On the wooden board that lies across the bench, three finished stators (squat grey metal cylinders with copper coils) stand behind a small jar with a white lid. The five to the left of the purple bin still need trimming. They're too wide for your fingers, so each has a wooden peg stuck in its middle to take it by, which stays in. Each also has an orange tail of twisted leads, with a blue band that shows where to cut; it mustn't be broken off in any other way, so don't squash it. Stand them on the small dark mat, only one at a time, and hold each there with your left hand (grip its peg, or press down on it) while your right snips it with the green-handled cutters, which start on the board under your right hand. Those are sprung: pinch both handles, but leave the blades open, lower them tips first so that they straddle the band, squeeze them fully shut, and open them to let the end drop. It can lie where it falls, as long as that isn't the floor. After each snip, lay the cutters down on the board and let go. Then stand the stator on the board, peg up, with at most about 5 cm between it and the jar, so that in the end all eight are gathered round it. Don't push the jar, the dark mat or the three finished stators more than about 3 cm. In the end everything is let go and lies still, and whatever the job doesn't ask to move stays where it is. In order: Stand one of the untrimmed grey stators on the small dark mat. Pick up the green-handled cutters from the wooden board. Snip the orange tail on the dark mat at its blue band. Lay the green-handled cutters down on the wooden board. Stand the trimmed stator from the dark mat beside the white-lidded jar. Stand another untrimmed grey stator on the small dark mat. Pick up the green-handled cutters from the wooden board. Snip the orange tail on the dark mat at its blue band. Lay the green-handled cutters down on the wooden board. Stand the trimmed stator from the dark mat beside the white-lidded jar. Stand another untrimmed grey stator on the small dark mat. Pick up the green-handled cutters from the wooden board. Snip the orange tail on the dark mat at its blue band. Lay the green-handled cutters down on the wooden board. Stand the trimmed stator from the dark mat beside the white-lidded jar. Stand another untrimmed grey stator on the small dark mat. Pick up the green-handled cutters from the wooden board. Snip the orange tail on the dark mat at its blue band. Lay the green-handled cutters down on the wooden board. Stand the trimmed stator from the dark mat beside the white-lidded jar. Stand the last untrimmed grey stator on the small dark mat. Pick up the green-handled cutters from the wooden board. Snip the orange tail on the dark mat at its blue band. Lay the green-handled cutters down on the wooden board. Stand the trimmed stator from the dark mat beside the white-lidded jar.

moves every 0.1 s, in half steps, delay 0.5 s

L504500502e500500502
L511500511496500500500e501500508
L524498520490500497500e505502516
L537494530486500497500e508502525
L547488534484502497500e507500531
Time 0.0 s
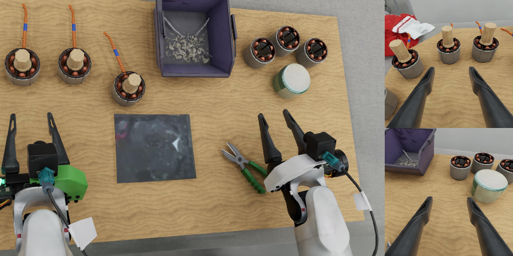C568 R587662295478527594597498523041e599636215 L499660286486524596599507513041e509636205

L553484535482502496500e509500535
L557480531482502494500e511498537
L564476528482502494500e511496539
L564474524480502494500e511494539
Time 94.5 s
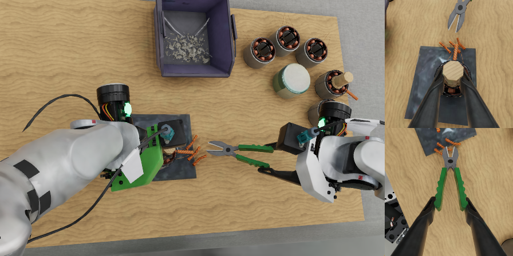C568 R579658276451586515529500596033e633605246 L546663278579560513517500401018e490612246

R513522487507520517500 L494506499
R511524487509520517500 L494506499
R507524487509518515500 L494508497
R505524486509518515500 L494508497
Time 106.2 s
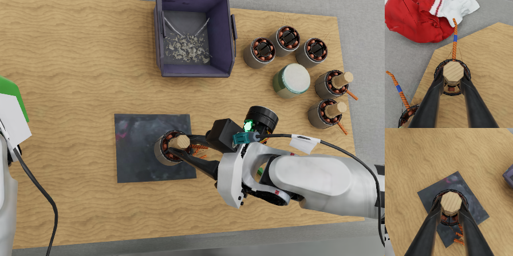C568 R544654280428560535544501590018e615615254 L476657297468562572591500541018e490629223

R581508531498518504490e532510459
R592510528498518500490e532506457
R599512521498518496490e532502457
R603512515501516494490e530498457
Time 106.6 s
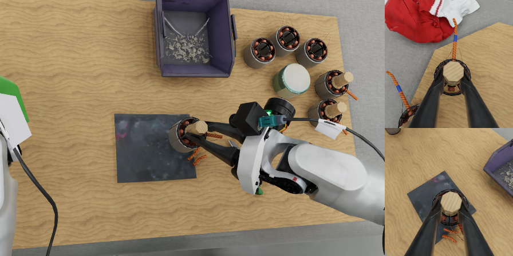C568 R551654286427556539551507586018e619618249 L476657297468562572591500541018e490629223

R604510509501512492490e528494458
R600508503501512490490e526492462
R591506498499510490490e523490468
R579502495499508490490e518488474
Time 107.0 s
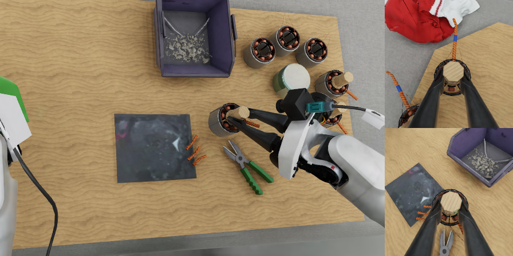C568 R571655293432555549562508578018e627619240 L476657297468562572591500541018e490629223

R565500494501506490490e516490477
R549500494499504492490e512492483
R528500497e507496491
R512502497e502498496
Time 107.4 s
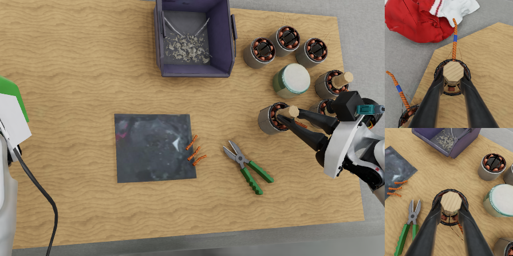C568 R589656294439558554568504573018e631618233 L476657297468562572591500541018e490629223

R504502498
hold
hold
hold
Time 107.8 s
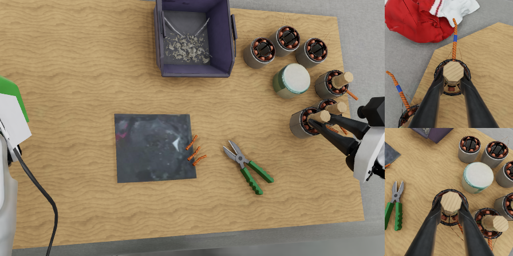C568 R601655294444561556571500570018e634616229 L476657297468562572591500541018e490629223

hold
R502512498 L510500497500506500490
R502522498 L523500494500512500490
R498526500 L529502493500516500490
R498526502 L529502493500516500490
R498520500 L529502493500518500490
R498516500 L529502493500520500490
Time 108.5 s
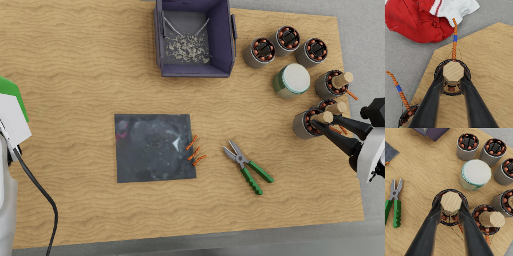C568 R602656293445562556571500570018e634617229 L477657297469562572592500540017e490629222

R498512502 L529502493500520500490
R498510500 L529500493500520500490
R498504500502500500524 L529500495500522502490
R498502500500500500524e505492507 L529502495500524502490
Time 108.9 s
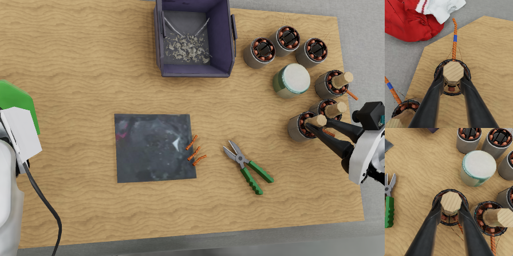C568 R602661293445562556571500570018e632619229 L482657296476561575595500531017e490629220

R498500500500500500516e507490507 L529500493500524500490
L529500493500524500490
R505494492 L529500493500526500490
R511490485 L529500493500526500490
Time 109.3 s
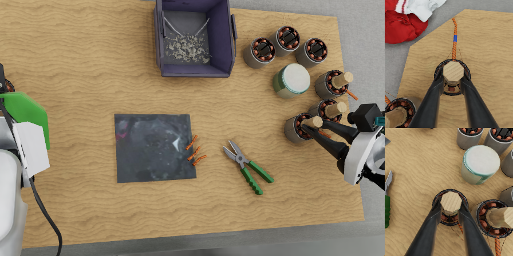C568 R602663293445562556571500570022e631619230 L488657294487561578599500516017e489629218

R514492479 L527502492500526500490
R512492477 L529502493500528500490
R508496475502500502500 L529500493500528500490
R505500472 L529500493500528498490
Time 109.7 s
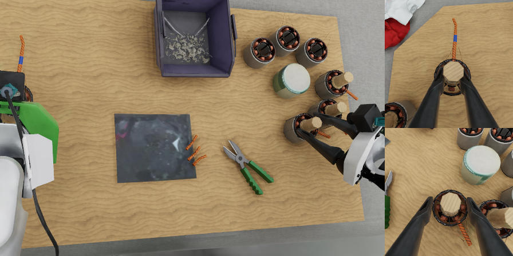C568 R602663293445561556571500570040e633618230 L494657293501562579600500498017e487629216

R501504470502498502500 L529498495500528498490
R497504472 L529498495500528500490
R494508473502500502500 L529498495502528500490
R492508473 L527500492502528500490
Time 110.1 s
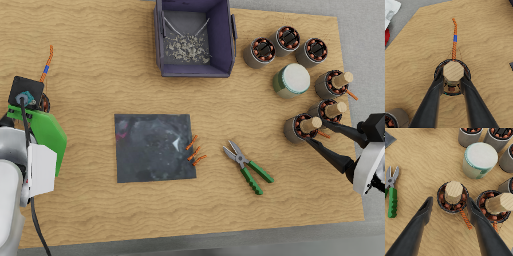C568 R605661289444561557571500570040e635615227 L500657291517562577598500479017e486628216

R488510475502500502500 L527500492500530500490
R486508477504500504500 L529498495500530500490
R482510476504500504500 L529498495500528500490
R480510478502498504500 L529498495500528500490
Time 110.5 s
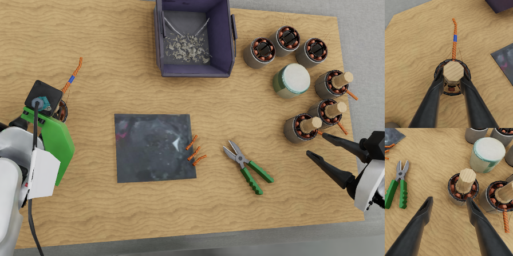C568 R604661283443558558571500571040e637614222 L507657289535562571590500456017e484626217

R480510480502498504500 L527498494502528498490
R480510482504500504500 L527498494502526498490
R477508484 L527500492500526500490
R477508486502500504500 L529498493500528500490
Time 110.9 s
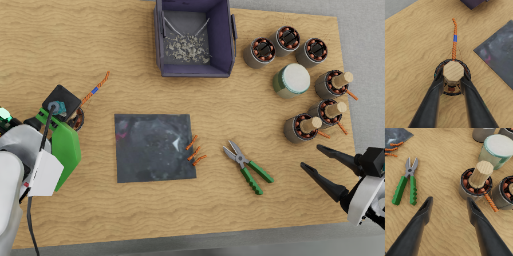C568 R602663279442555559571499570040e637614220 L512657288547562563580500440017e483625219

R479508488 L529498493500526500490e492484525
R481508490502500502500 L529498495500524500490e490480527
R481506492 L525498494500524500490
R483504492502498504500 L527498492500524498490
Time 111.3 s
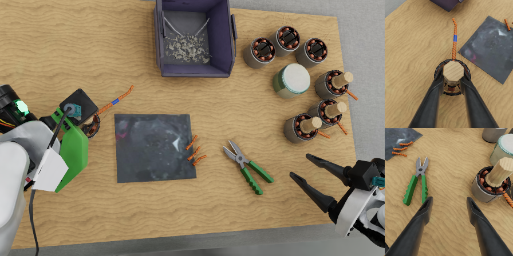C568 R598664276440552560571499571040e636616218 L518657286559562552566500425017e483624222

R484504495 L529500493502524500490
R486506495 L529498495502522500490e499484528
R488504497 L529498495500520498490e497480530
R488504497502500500500 L523498494500520500490
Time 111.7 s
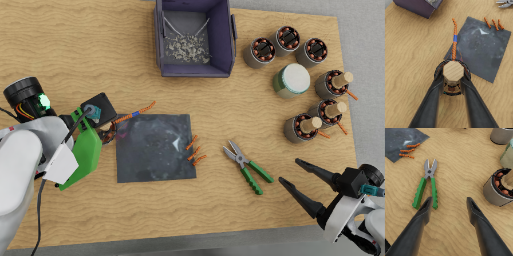C568 R594666274439550561571500571040e634618216 L523657284568562540551500414017e482622226

R488502497 L527498492500520500490
R488502495 L529498493500518500490
R490502497 L527500494500514500490
R490504497500500502500 L525500494500512500490e504486522
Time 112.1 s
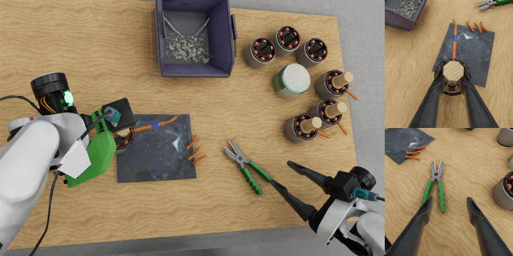C568 R591666273438549561570500571040e633620216 L530657282574562527534500406017e484621231

R492502497 L525500494500510498490e502484522
R492502497 L518498496500508500490
R492502497 L518500496
R492502497 L518502496
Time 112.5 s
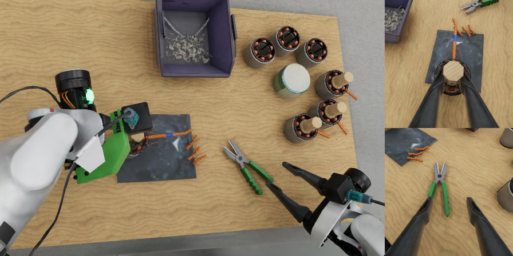C568 R589667273438548562570499571040e632620216 L535657281576562518523500403017e485619235

R492502497 L516504495
R492502497 L514504495e499486514
R492502497 L512504495e499482516
R492502497 L508502501
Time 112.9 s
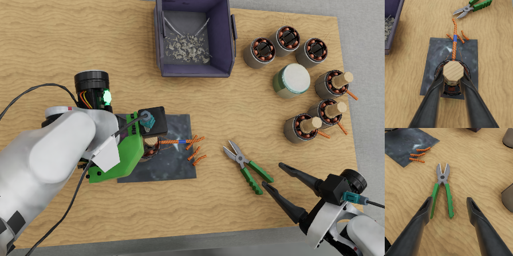C568 R588667272438548562570500571040e631621215 L540657279578562513516500401017e486617238

R492502497 L508504499
R492502497 L508504499
R492502497 L506506497
R492502497 L506506497e501490510
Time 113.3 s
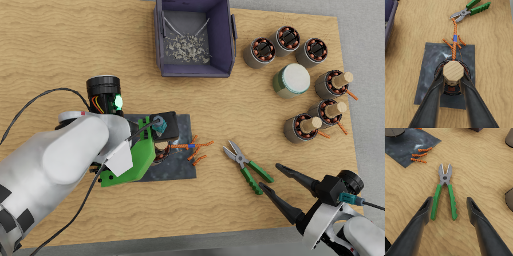C568 R587667272438548562570500571040e631622215 L543658279578562513516499401017e487617239

R496500498 L504504498e499486512
L500502502
L502504500
L504504500
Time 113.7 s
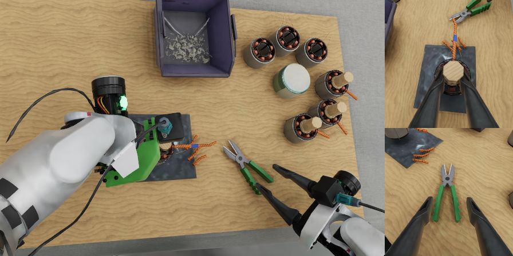C568 R585668272438548562570500571040e630622215 L544659278578562513516500401017e488616241

L502506498
L500504498
L502504498e501490508
L502506500e503490510
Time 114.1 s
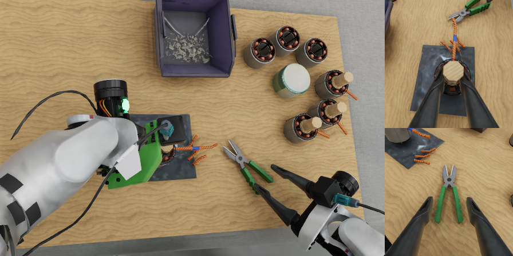C568 R585668272437547562570500571040e630622215 L545660278578562513516500401017e488615242

L500504502
L502504500
L502506500
L500506500
